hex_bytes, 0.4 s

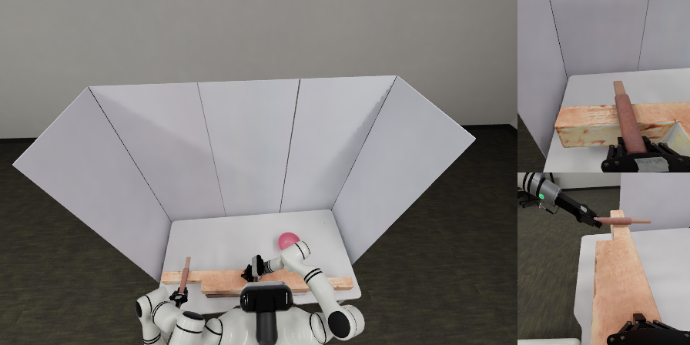R -78 1264 355, -72 70 -2, -3 0 100, 0. L -397 1262 281, -1 57 82, 100 -1 2, 30. Camera 1421, 0 75 66, 100 -1 0

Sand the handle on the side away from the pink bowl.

800800800800800800FFF7FE6D07F58077F380AFFF
